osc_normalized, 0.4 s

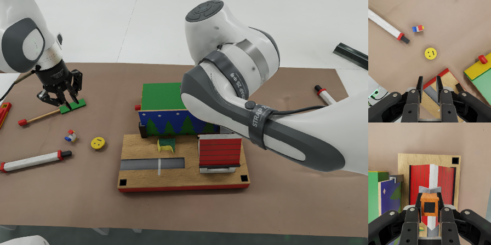R 395 -119 277, 2 -27 -96, -99 -11 1, 22. L 452 354 264, 0 -1 -100, 81 -59 0, 25. Camera -2 -10 827, 57 2 -82, 4 -100 0

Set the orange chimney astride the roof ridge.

[-0.028, 0.031, -0.034, 0.007, 0.001, -0.007, 1.00, 0.000, 0.000, 0.000, 0.003, -0.002, -0.001, 0.46]
